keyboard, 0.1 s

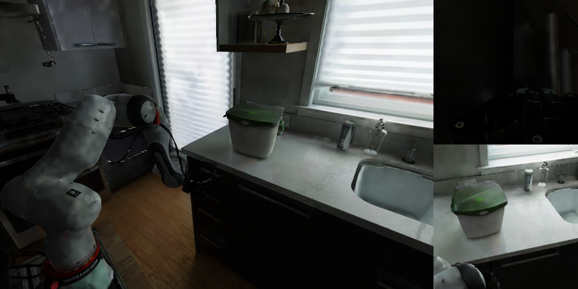R -67 763 958, 74 64 20, -45 69 -57, 0. Camera 557, -1 45 90, 100 2 0

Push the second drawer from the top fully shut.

> d2 w2 x1
